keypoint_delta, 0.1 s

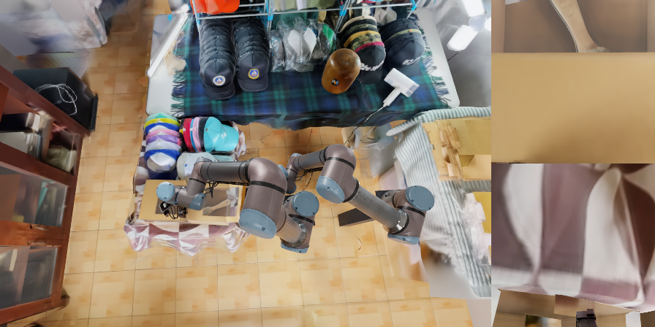R -55 1433 235, -77 43 -48, 53 0 -85, 0. L -304 1360 225, 7 100 -1, -5 0 -100, 87. Camera 1456, 0 95 31, 100 0 0

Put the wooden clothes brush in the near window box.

R488497486500499498506499492 L500500500500500496500500505
